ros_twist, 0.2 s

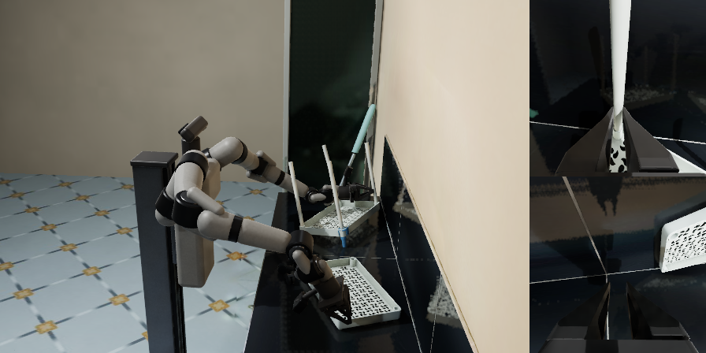R 541 -392 124, 52 8 -85, 1 99 11, 25. L 636 516 122, 99 9 9, 8 -99 12, 13. Base. Camera 500 -1552 925, -14 93 -34, 99 15 0

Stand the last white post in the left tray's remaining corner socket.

right_twist: {linear: {x: 0.000, y: 0.000, z: 0.000}, angular: {x: 0.00, y: 0.00, z: 0.00}}
right_gripper: {position: 0.025}
left_twist: {linear: {x: 0.002, y: -0.004, z: -0.006}, angular: {x: 0.00, y: 0.01, z: -0.02}}
left_gripper: {position: 0.000}
cmd_vel: {linear: {x: 0.000, y: 0.000}, angular: {z: 0.00}}
